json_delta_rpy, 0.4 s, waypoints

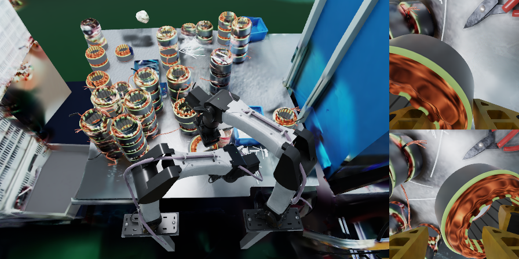R 269 15 203, 22 14 -97, -89 -38 -26, 46. L 206 3 127, 64 32 -70, -67 -22 -71, 29. Camera -183 48 898, 57 0 -82, -3 -100 -3

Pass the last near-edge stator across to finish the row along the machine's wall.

{"right": {"position": {"x": -7.3, "y": 3.6, "z": -2.9}, "rotation": {"roll": 1.9, "pitch": -1.2, "yaw": -0.9}, "grip": 0.48}, "left": {"position": {"x": 4.8, "y": 0.8, "z": 4.6}, "rotation": {"roll": 0.9, "pitch": -2.1, "yaw": -0.3}, "grip": 0.00}}
